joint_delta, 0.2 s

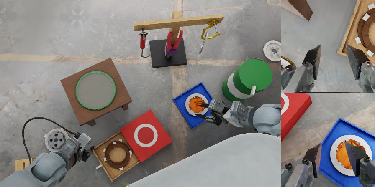R joints -65 16 -44 99 42 14 8, 211 -270 106, 47 44 -77, 68 -73 0, 39. L joints 26 -28 69 -100 -44 23 -2, 268 195 79, 19 -33 -92, -86 -50 0, 39. Camera 123 30 1200, 22 -10 -97, -40 -92 0

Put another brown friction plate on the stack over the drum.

R500500500500500500500501 L541483482459443535406501
